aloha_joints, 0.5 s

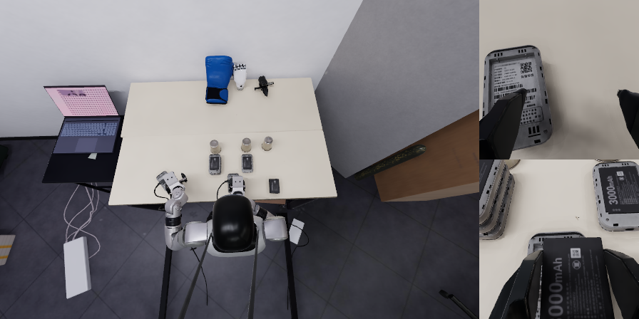R joints -13 -7 49 -29 46 36 -74, 252 -9 43, 83 4 -56, 0 -100 -7, 48. L joints 2 37 20 -32 -75 52 53, 270 301 73, 72 36 -59, 45 -89 1, 73. Camera 0 -15 1006, 35 -2 -94, -6 -100 0
[0.034, 0.638, 0.341, -0.555, -1.316, 0.915, 0.927, 0.89, -0.235, -0.131, 0.862, -0.503, 0.798, 0.630, -1.291, 0.59]

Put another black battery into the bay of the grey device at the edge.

[-0.024, 0.742, 0.417, -0.258, -1.221, 0.856, 0.734, 0.89, -0.258, -0.102, 0.955, -0.416, 0.775, 0.530, -1.304, 0.46]
